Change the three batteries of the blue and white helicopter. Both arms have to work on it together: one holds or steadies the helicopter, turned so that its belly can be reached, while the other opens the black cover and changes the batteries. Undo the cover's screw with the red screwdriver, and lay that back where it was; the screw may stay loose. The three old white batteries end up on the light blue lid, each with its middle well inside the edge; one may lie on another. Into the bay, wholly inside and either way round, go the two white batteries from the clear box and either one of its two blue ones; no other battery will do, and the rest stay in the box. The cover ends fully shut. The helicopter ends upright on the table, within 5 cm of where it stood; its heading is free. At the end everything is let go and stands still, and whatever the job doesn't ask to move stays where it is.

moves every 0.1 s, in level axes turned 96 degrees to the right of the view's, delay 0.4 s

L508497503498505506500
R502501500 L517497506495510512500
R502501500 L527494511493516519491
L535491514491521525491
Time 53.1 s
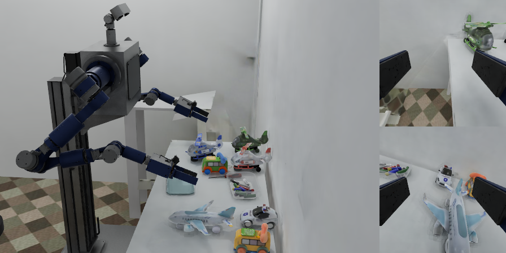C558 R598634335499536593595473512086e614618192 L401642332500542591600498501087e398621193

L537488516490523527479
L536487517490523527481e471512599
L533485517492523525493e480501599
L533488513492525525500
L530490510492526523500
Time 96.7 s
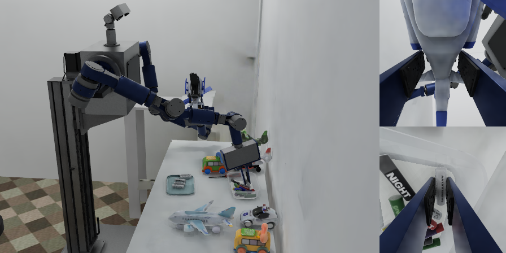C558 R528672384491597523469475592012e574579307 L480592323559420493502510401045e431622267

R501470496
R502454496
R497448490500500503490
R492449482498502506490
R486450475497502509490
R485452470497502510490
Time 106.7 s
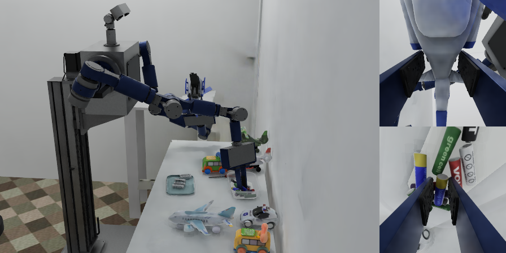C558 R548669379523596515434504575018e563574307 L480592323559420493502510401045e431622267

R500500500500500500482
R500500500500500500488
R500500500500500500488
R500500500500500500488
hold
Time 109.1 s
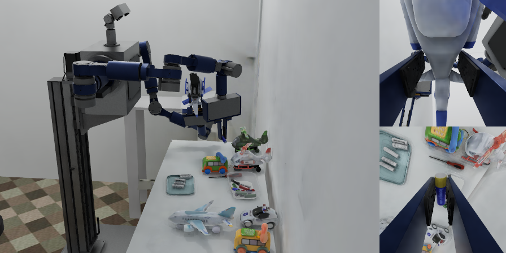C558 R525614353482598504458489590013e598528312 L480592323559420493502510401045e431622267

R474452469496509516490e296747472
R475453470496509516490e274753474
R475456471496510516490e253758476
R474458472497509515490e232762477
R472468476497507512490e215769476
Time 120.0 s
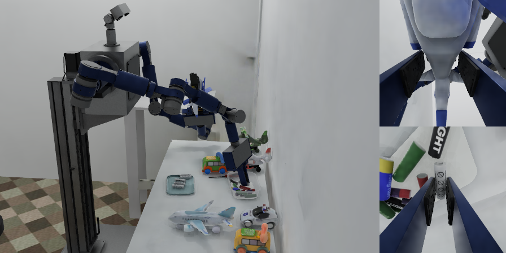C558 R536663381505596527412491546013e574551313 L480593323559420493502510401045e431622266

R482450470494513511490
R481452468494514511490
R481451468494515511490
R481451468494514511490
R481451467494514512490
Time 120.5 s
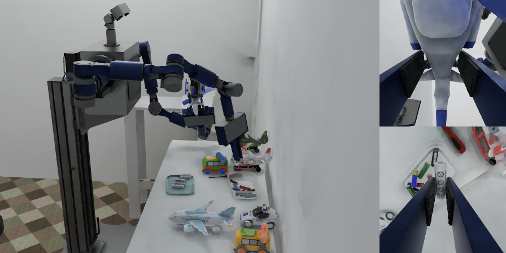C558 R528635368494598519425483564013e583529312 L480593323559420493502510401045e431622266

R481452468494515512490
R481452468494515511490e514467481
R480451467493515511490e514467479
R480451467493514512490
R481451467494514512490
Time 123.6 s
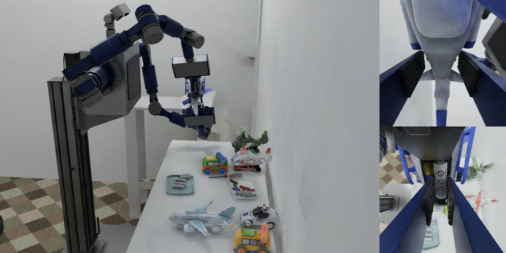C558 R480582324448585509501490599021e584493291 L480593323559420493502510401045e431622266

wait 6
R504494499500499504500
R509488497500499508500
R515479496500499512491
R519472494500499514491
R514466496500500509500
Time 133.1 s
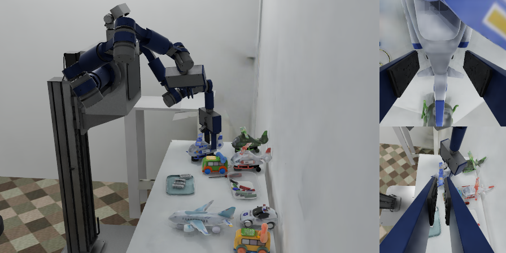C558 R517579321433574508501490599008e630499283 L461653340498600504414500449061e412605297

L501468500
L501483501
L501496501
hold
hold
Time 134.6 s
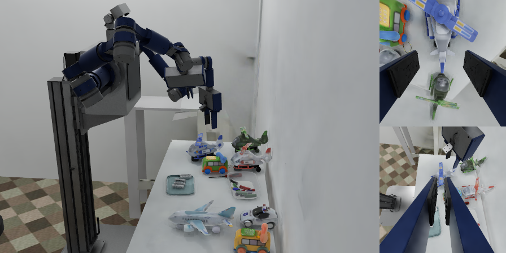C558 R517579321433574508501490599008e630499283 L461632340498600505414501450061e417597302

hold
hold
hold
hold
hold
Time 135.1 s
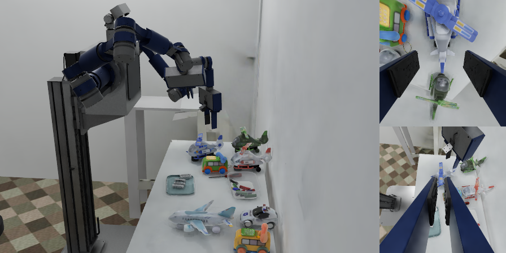C558 R517579321433574508501490599008e630499283 L461632340498600505414501450061e417597302

done
